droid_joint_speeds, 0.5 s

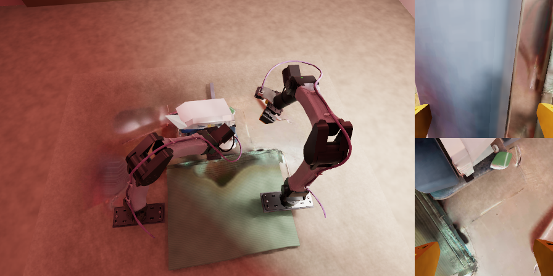R joints -3 98 83 -62 -25 -62, 359 -259 154, 22 41 -88, 88 -47 0, 83. L joints -58 115 74 -26 -22 36, 288 -29 27, 50 -10 -86, -87 -5 -49, 92. Camera -161 27 948, 46 -3 -89, -9 -100 -2

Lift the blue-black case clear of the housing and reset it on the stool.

[0.00, 0.00, 0.00, 0.00, 0.00, 0.00, 0.10, -0.04, -0.03, -0.07, 0.09, -0.05, -0.04, 0.01]
